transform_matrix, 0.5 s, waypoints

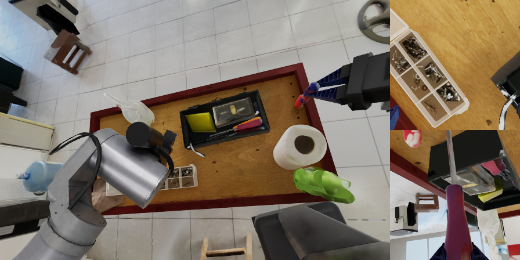R 376 -71 218, 38 61 -69, -82 58 6, 21. L 339 366 196, 25 24 -94, 71 -71 1, 102. Camera 208 138 703, 33 20 -92, -25 -92 -29
right matrix: -0.433 -0.815 0.384 0.376 -0.542 0.576 0.612 -0.071 -0.720 0.057 -0.691 0.218; gripper: 0.021
left matrix: 0.662 0.708 0.245 0.339 0.667 -0.706 0.239 0.366 0.342 0.005 -0.940 0.196; gripper: 0.102

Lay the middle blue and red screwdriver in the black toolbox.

right matrix: -0.178 -0.949 0.259 0.380 -0.737 0.303 0.604 -0.033 -0.652 -0.084 -0.754 0.237; gripper: 0.000
left matrix: 0.662 0.708 0.246 0.339 0.667 -0.706 0.238 0.366 0.342 0.006 -0.940 0.196; gripper: 0.103
